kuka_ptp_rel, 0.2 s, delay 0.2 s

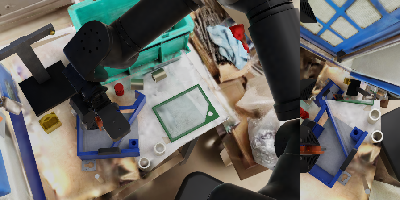R joints -116 -42 134 -103 -8 -11 62, 434 -166 109, 1 0 -100, 42 91 0, 18. L joints 136 39 -171 -117 -164 69 47, 265 227 540, 56 -11 -82, -18 -98 1, 108. Camera 178 19 1032, 16 -31 -94, -88 -47 0

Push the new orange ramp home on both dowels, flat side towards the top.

R: GRIP(0.0)
